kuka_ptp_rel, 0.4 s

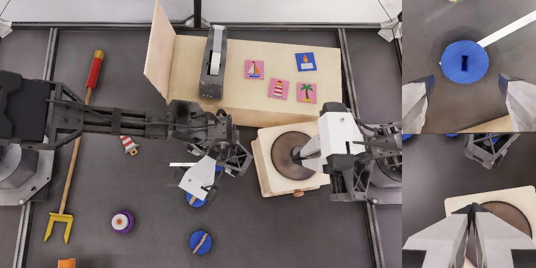R joints 16 -37 40 -13 54 20, -39 -190 251, 0 57 -82, 100 1 1, 0. L joints 1 35 -15 1 71 120, 8 -40 60, 0 1 -100, 50 87 1, 59. Camera -161 4 795, 30 -1 -95, 0 -100 1

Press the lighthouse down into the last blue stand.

L: PTP_REL {A1 0.00, A2 1.79, A3 1.07, A4 0.04, A5 -2.86, A6 -0.04}
L: GRIP(60.5)
